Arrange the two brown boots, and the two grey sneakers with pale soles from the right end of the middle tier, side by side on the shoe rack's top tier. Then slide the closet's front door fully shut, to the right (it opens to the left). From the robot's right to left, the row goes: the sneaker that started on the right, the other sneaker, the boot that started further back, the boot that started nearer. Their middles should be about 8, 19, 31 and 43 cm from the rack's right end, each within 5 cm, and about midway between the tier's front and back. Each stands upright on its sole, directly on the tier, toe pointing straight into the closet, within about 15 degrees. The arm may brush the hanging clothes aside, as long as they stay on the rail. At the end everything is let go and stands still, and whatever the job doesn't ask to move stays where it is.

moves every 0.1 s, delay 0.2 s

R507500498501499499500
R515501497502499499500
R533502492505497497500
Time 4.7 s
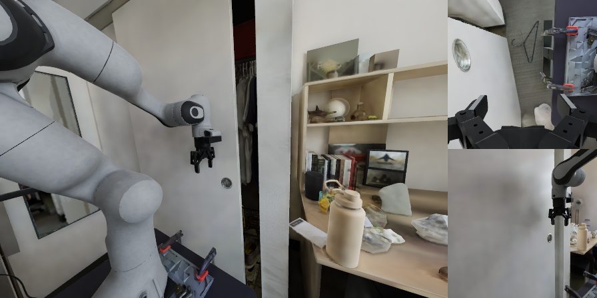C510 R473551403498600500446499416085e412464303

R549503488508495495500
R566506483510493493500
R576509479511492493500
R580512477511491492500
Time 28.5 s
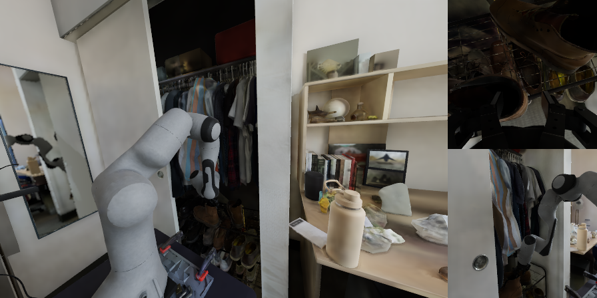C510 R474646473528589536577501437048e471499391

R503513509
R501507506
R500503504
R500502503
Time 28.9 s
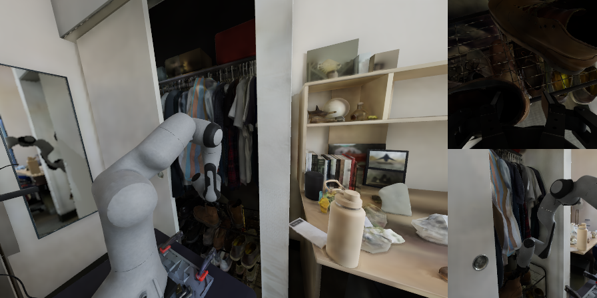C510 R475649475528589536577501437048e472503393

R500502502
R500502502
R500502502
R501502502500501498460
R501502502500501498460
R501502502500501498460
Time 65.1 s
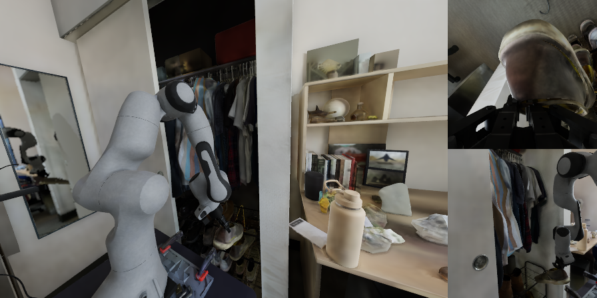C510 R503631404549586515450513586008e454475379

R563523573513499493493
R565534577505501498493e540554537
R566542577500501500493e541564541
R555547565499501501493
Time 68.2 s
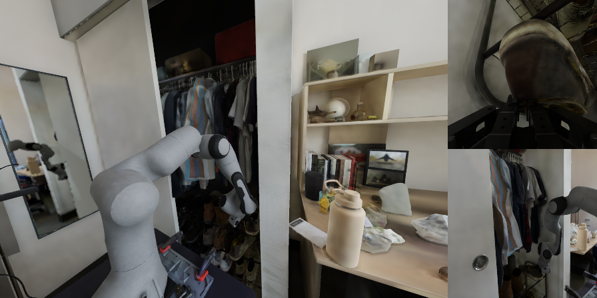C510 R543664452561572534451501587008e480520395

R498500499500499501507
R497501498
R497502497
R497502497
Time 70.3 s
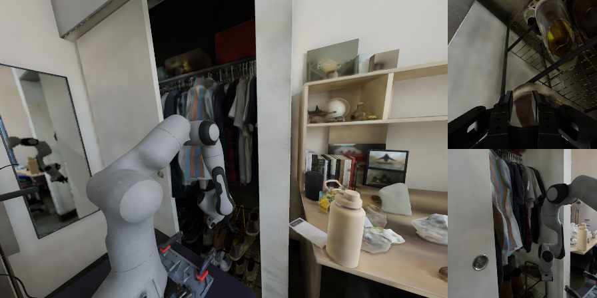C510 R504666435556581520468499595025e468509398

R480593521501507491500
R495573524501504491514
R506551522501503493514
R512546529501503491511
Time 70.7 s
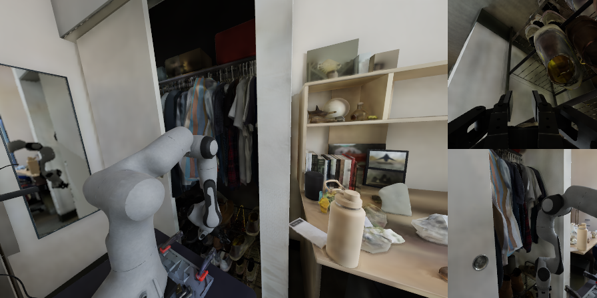C510 R493687437561578517474500596029e464524405

R516547538502503489500
R514546539501502488500
R509546535500501489500
R506536521499501492500
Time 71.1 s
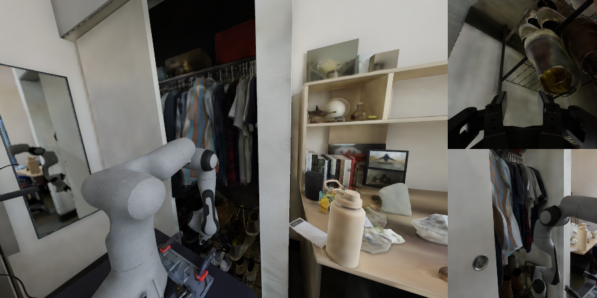C510 R496699447566573518476498597040e462541407

R506525512498501494500
R507515505498501495500e489523501
R508508503497500495500e491515501
R507505502497500495500
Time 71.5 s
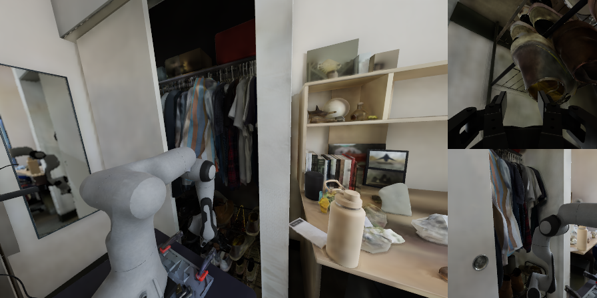C510 R495705451568571518477497597040e460550407

R506504502497500496500
R505504501498500496500
R503503500498499497500
R502502499
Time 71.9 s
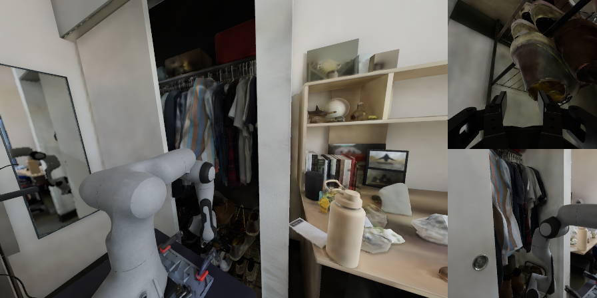C510 R497706451570569517478499597040e459552407

hold
hold
hold
hold
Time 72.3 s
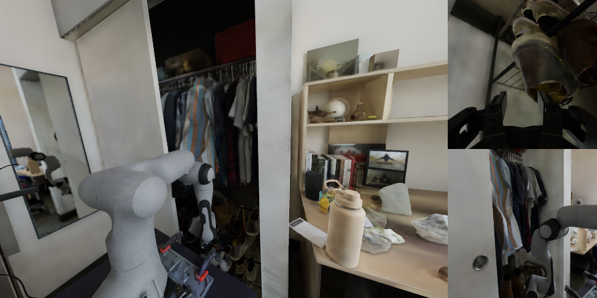C510 R497707451571568517476501597040e457554408

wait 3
R513510509500503501500
R526521518500504501500
R533530521500505501500
R534538519501504502500
R523536510501502503500
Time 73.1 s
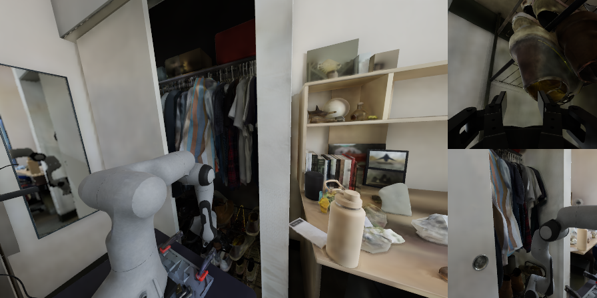C510 R502708455573567514479502598040e458557406

R511530503501500503500
R504523502501500503500
R500517504501499503500
R499511506501499503500
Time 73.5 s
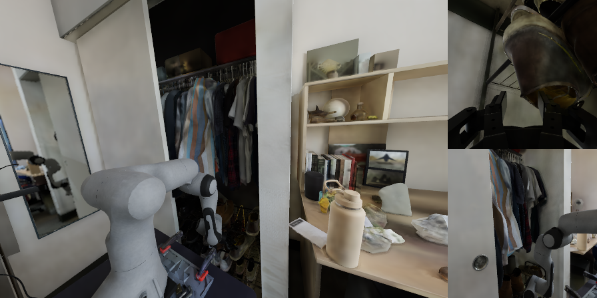C510 R509715456573567513481502598040e460566402

R498507505501499503500
R497506504501500503500
R497505503501500503500
R497505502
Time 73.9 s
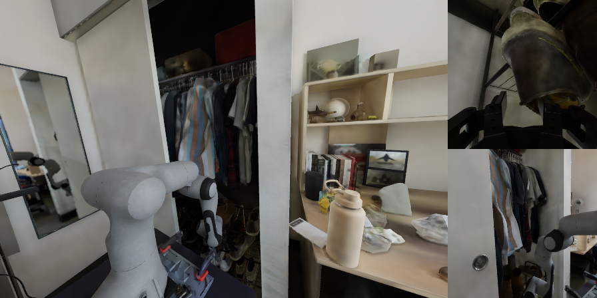C510 R509716457573567513481501598040e460569401

R497506502501500503500
R497506502501500503500
R497506502501500503500
R498505501500500503461
R498505500500500502461
R498504499500500502464
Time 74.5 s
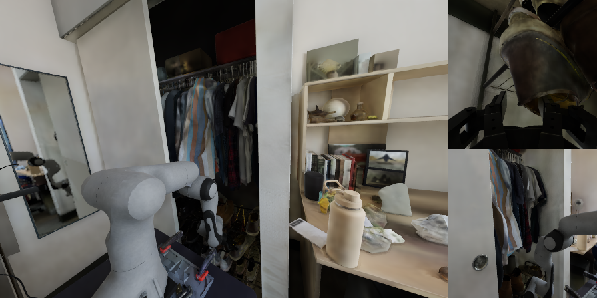C510 R509716457573567514481501598036e460569401

R498504497499500501475
R497504497499499501484
R496503499500499500492
R496503498500499500492
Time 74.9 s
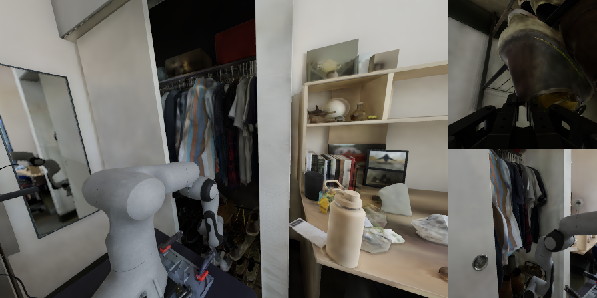C510 R509717458572568513481500598008e461569401

R496503498500499500493
R496503498
R496503498
R496503498
R496503498
R496503498
R496503498
R492494489500504500493
R488484480501509499493
R484481472503509498493
R482478465504507496493
R487479471503504495493e488466518
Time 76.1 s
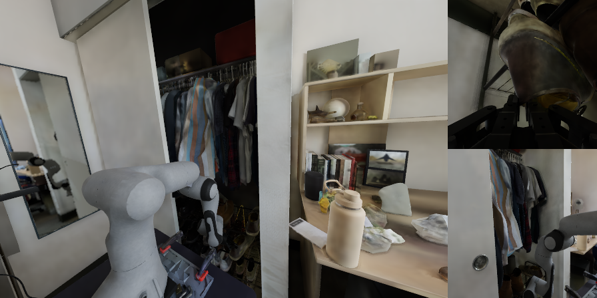C510 R507717455572569511485499599007e461568402

R494479480503501495493e489471515
R500479488502500495493
R504478493502500495493
R506478496502500495493
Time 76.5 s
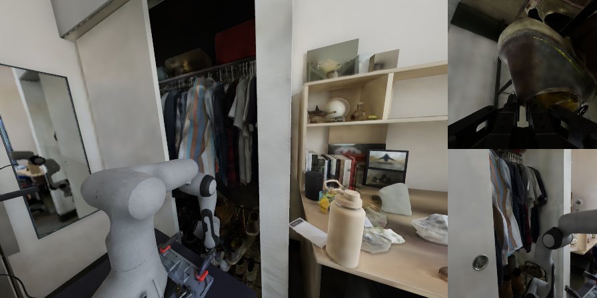C510 R503717450572568510487498599007e460565403

R506478497502500495493
R507479498503500495493
R506480498503500496493
R503483499502500497493
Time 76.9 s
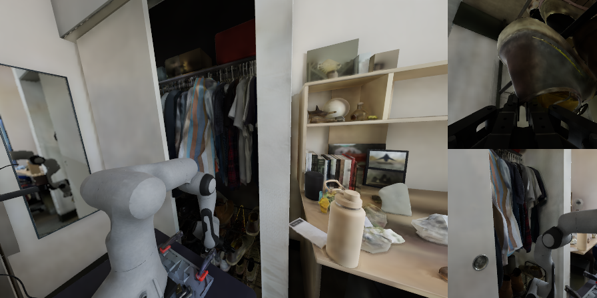C510 R504716449573568510487499599007e459564404

R500489497
R497496494
R497502493
R498505494
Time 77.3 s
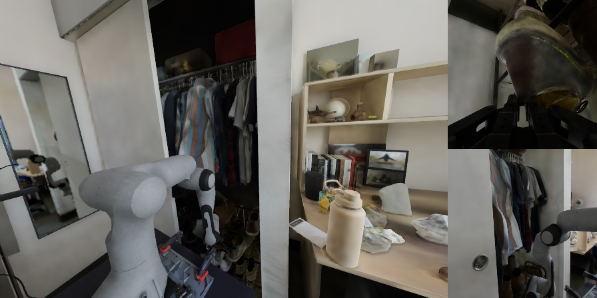C510 R505710450575565512487497599007e458560406

R499505497
R501504500
R501503503
R501503503
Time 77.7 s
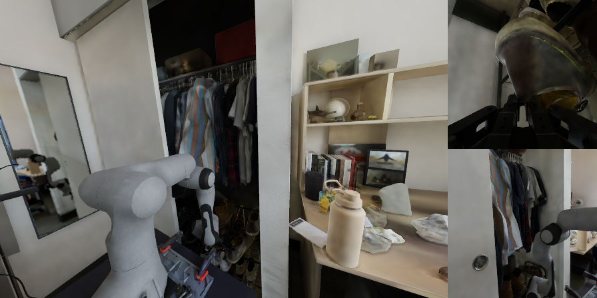C510 R504711448575566511487497599007e458559406

R501503503
R501503503
R501503503
R501503502
R501504501
R500504500
R500504499
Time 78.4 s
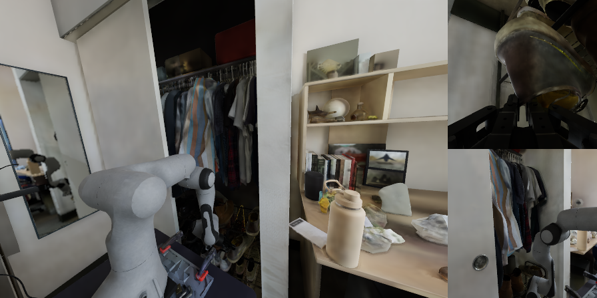C510 R505710449575565512487497599007e458559406

R500503499
hold
hold
hold
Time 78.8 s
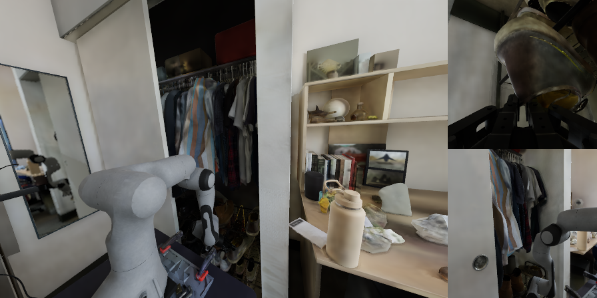C510 R505712449575565512487497599007e458560406

hold
hold
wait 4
R491484481496500505493
R484468462492500510493
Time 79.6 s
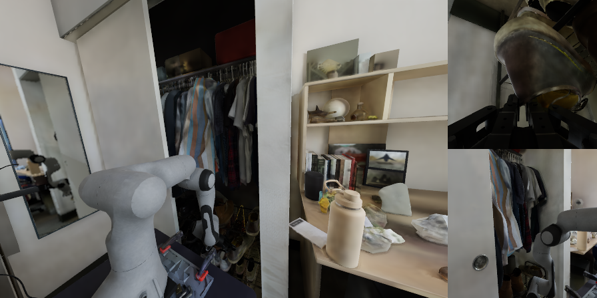C510 R505712449575565512487497599007e459559406

R476448441488500516493
R471431426486500520493
R470416419485500520493
R469408413484499520493
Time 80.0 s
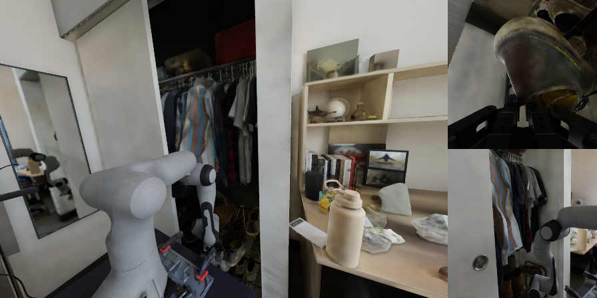C510 R499705437565576506486505599007e462545406

R470405416485498517493
R471404420487496514493e495391478
R472403428488495512493e487394473
R473402434489494510493
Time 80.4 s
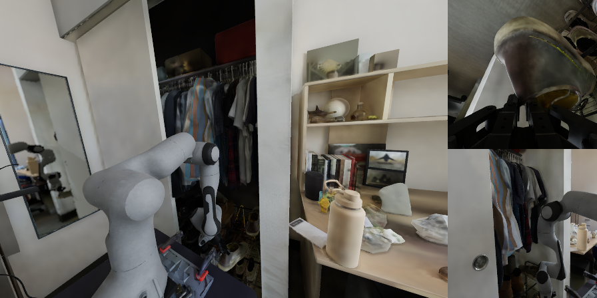C510 R494686419552585497482515597007e466523403

R477397445490492509493
R480393454491491507493
R486390469495490504493
R489388480499490500493
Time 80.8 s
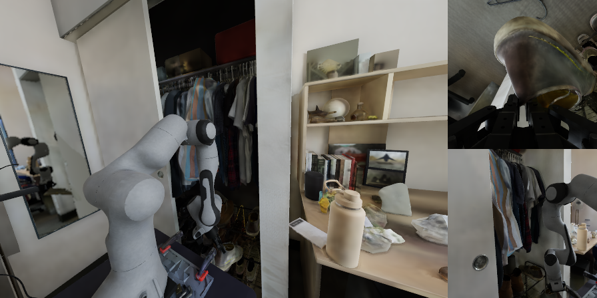C510 R489660403544589491469524592007e462495393

R496400499511489493493
R501413513521489488493
R510446533530491484493
R519475548535495481493
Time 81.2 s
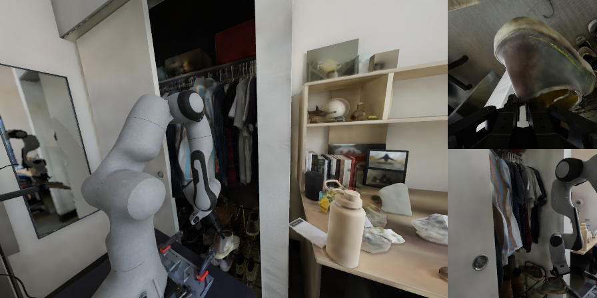C510 R491634405550586506457518589007e455477380

R525502569529499485493
R529520583521501491493
R532534588509503497493
R536543589502504501493
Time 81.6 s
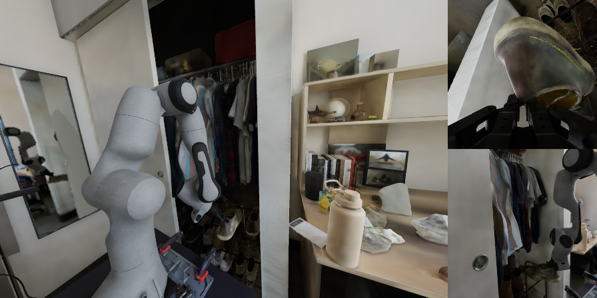C510 R498629420562573530454503589007e453475379

R533546577499505501493
R527546565499504501493
R521548554502503500493
R517549547504502499493
